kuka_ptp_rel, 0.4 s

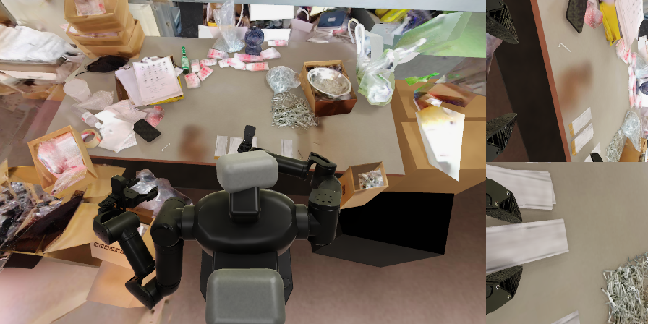R joints -53 -23 79 -100 -104 1 -88, 495 -35 39, 57 -17 -81, -27 -96 0, 60. L joints 33 8 60 -140 2 45 -77, 268 436 142, 75 -34 -58, -40 -92 2, 92. Camera -192 -2 1231, 46 1 -89, -1 -100 -1

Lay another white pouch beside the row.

R: PTP_REL {A1 0.27, A2 -3.79, A3 -0.37, A4 -2.36, A5 -0.44, A6 0.86, A7 1.35}
R: GRIP(56.9)
